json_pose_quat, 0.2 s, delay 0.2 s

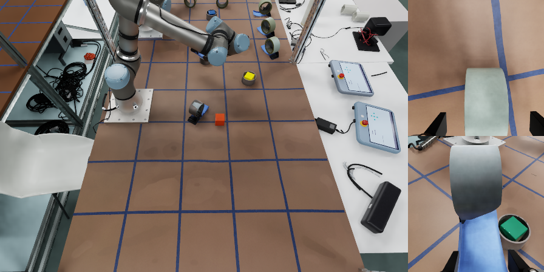R 451 -145 174, -47 58 -67, 73 68 9, 54. L 310 682 95, 20 -4 -98, 21 98 0, 88. Camera 430 -1154 989, -1 50 -86, 100 0 -1
{"right": {"position": [0.451, -0.145, 0.174], "rotation": [0.358, -0.347, -0.844, -0.198], "gripper": 0.054}, "left": {"position": [0.310, 0.682, 0.095], "rotation": [0.104, 0.103, 0.989, -0.012], "gripper": 0.088}}

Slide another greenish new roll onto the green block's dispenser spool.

{"right": {"gripper": 0.014}, "left": {"position": [0.310, 0.681, 0.090], "rotation": [0.104, 0.108, 0.989, -0.012], "gripper": 0.030}}
